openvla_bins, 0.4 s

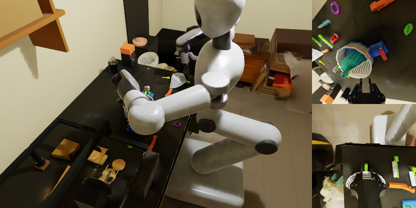R 240 -199 1530, 23 75 62, -33 66 -68, 29. L -179 -9 1221, -4 36 93, -68 67 -29, 24. Camera 976, 0 -72 -69

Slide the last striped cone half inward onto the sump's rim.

132 137 135 128 131 128 104 128 128 128 128 128 128 90
